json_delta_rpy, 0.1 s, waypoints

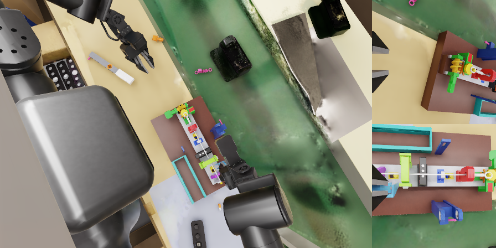R 306 -137 214, 1 25 -97, 100 -3 0, 8. L 239 333 152, 16 -59 -79, -97 -26 0, 23. Camera 192 -67 973, 8 16 -98, 88 -48 0

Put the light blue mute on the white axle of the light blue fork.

{"right": {"position": {"x": 0.0, "y": 0.0, "z": -8.0}, "rotation": {"roll": 0.9, "pitch": -0.1, "yaw": -0.3}, "grip": 0.00}, "left": {"position": {"x": -0.8, "y": 0.1, "z": -0.2}, "rotation": {"roll": -0.3, "pitch": -0.2, "yaw": 0.0}}}
